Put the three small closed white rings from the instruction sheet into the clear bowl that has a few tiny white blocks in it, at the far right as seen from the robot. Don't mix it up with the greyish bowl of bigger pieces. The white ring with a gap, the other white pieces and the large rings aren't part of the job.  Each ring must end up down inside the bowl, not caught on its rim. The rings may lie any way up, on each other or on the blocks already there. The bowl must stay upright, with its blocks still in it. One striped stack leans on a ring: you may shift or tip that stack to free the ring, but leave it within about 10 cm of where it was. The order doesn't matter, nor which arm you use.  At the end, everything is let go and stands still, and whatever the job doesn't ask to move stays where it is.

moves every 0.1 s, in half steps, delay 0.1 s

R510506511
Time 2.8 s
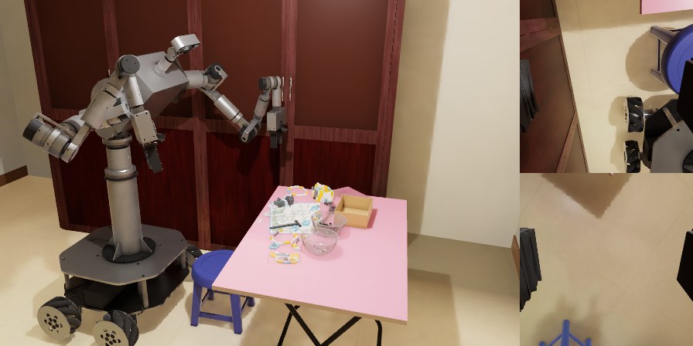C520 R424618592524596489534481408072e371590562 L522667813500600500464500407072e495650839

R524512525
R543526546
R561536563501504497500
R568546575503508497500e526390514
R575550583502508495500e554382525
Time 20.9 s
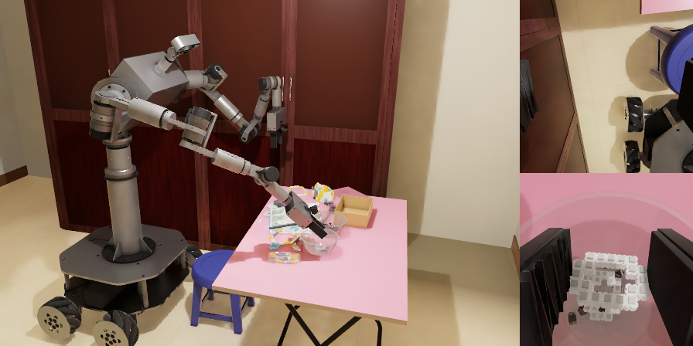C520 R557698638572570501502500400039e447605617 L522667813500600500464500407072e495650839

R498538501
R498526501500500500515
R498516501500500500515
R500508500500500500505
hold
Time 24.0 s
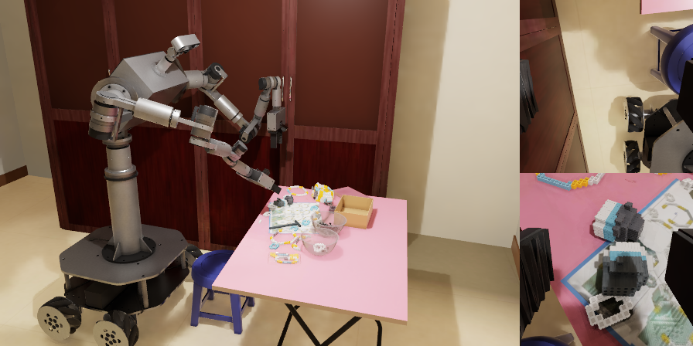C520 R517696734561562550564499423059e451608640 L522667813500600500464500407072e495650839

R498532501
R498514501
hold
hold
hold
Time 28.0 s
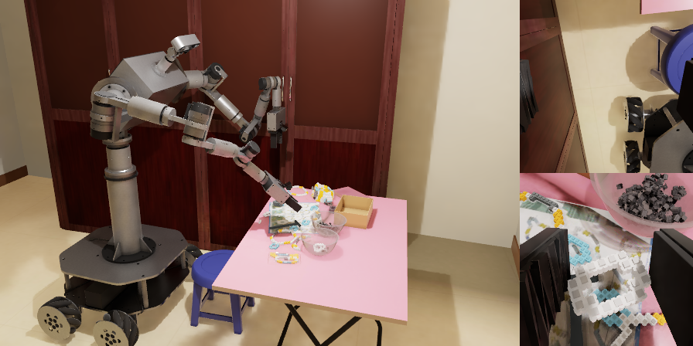C520 R540688674572569512515501401041e448600617 L522667813500600500464500407072e495650839

R550500386499524503500
R550500386499516503500
R550500388499510503500
R543508403501506502500
R535514421
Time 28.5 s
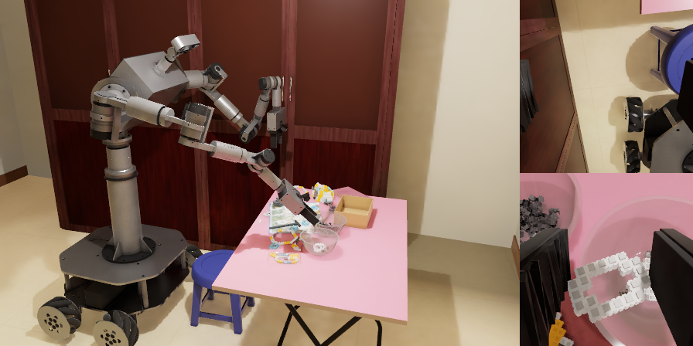C520 R555687646572570502503500400041e447600613 L522667813500600500464500407072e495650839

R518520451
R508524476
R502516493
R499506498
hold
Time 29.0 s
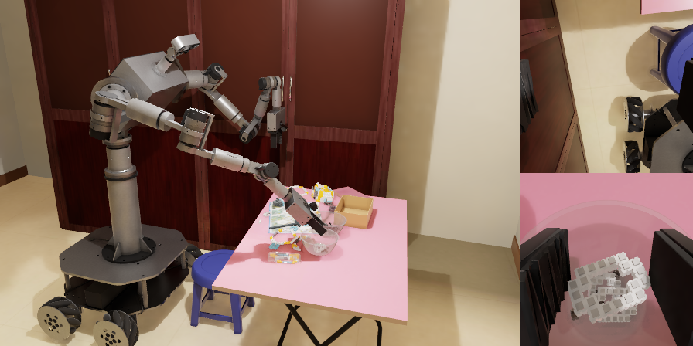C520 R557692638571570501502500400041e446604613 L522667813500600500464500407072e495650839

hold
R501514502
R503528503
R501544502
R499552503
R497540503500500500515
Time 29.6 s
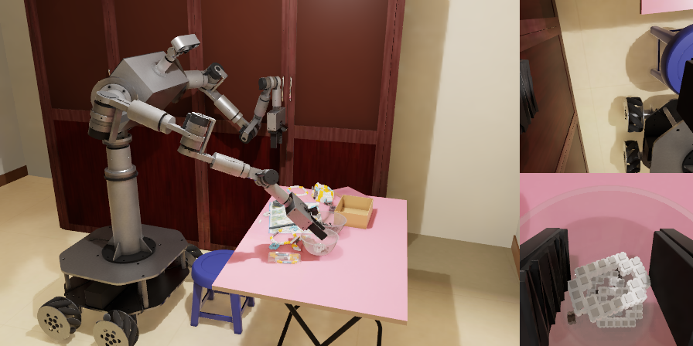C520 R558699639571570501502500400041e446608615 L522667813500600500464500407072e495650839

R498526501500500500515
R500512500500500500505
hold
hold
hold
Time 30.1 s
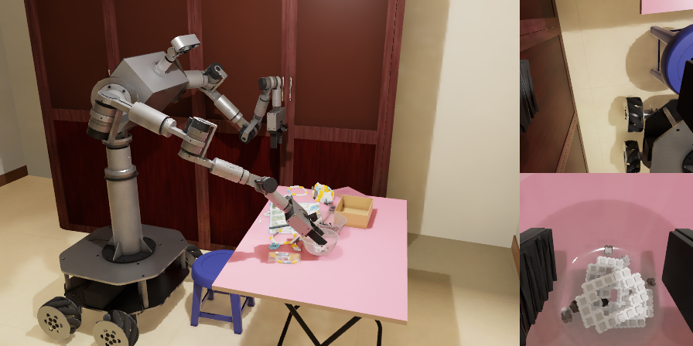C520 R557702639572570501502500400056e446611617 L522667813500600500464500407072e495650839

hold
R500488500
R500476500
R496456500
R497432499
R473420497
R447420496
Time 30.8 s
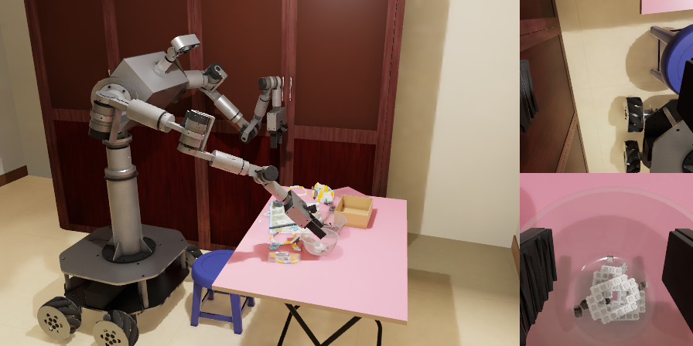C520 R554691639571570501501501400056e445603610 L522667813500600500464500407072e495650839

R444436493
R449454495
R463470499
R478480498
R490490497
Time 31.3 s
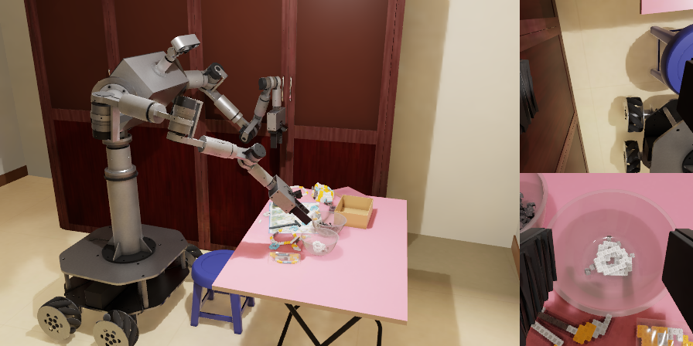C520 R542680639571570501501500400056e441592599 L522667813500600500464500407072e495650839

hold
hold
hold
hold
hold
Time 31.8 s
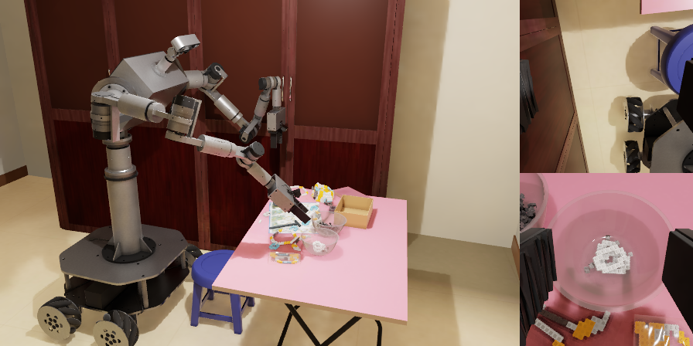C520 R542679638571570501502500400056e440591598 L522667813500600500464500407072e495650839

hold
hold
hold
hold
hold
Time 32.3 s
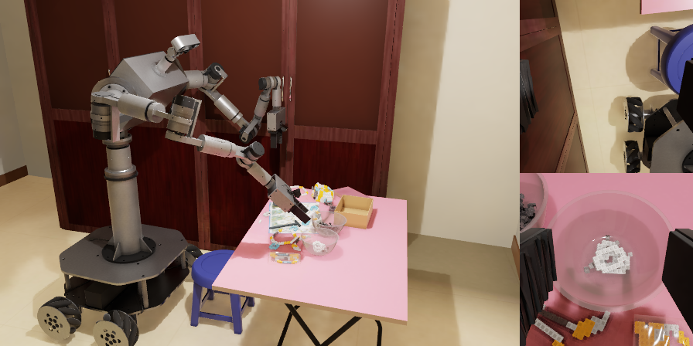C520 R542679638571570501501500400056e440591598 L522667813500600500464500407072e495650839

hold
hold
hold
hold
hold
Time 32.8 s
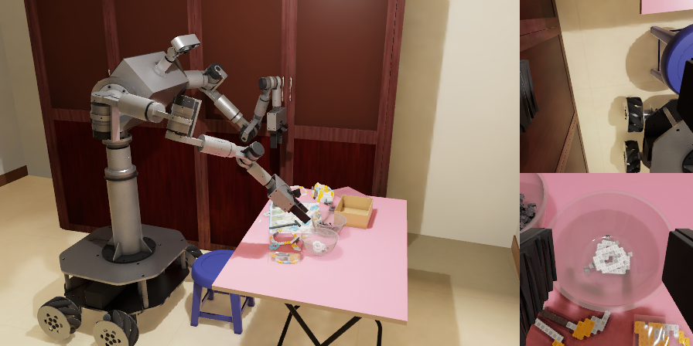C520 R542679638571570501501500400056e440591598 L522667813500600500464500407072e495650839

done
